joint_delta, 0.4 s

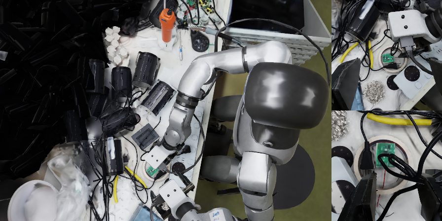R joints -81 2 92 28 93 30 -23, 236 153 61, 25 49 -83, 90 -44 1, 43. L joints 18 47 52 -54 -23 70 -65, 188 220 206, 60 -45 -66, -60 -80 -1, 80. Camera 190 208 1061, 6 -22 -97, -96 -27 0

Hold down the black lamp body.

R522395448355482524469501 L487546428504466476574500
